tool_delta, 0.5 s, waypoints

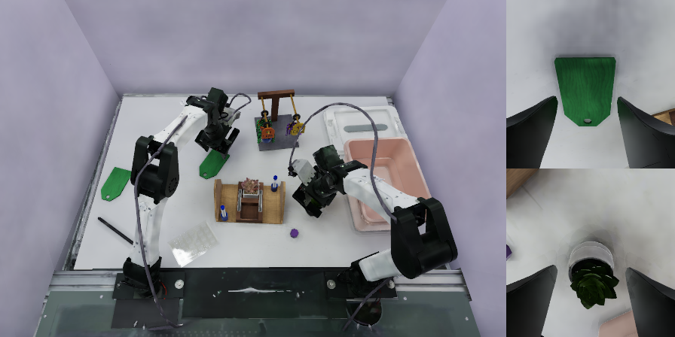R 202 903 419, -28 94 21, 59 0 81, 79. L -130 901 618, 13 96 23, 88 0 -48, 71. Camera 948, 0 86 52, 100 0 0

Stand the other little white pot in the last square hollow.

R497500504500499500501 L500500500500500500501
